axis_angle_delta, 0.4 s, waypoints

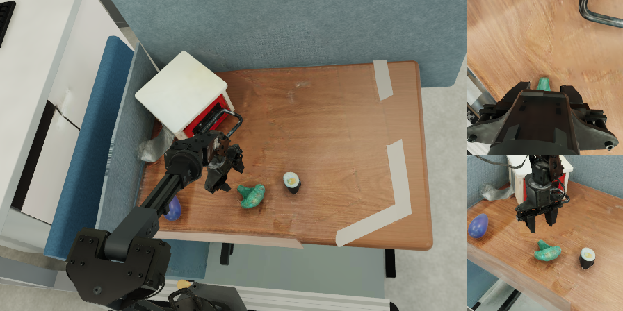R 278 -11 62, -1 0 -100, 91 -41 -1, 33. Camera 15 -248 765, 38 30 -87, 17 -95 -25

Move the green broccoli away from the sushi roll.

position: -0.9 -1.2 -0.8; rotation: -0.07 0.75 0.66 0.8; gripper: 3.4
